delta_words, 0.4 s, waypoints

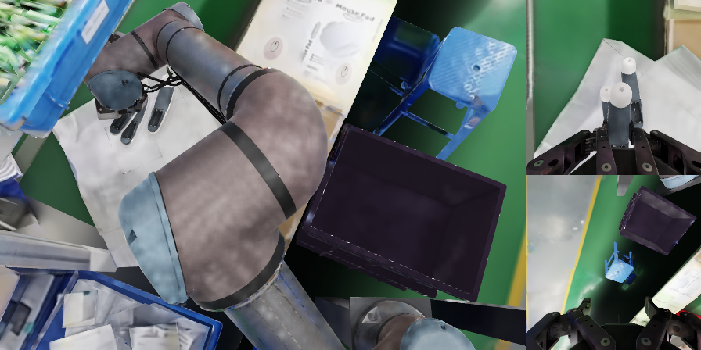R 794 379 248, 2 87 49, -100 1 1, 88. L -332 823 415, 0 100 0, 91 -1 -42, 33. Camera 912, -1 96 27, 100 1 0

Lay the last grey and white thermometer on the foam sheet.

L left 79 down 52 near 37 ccw 12 close 33
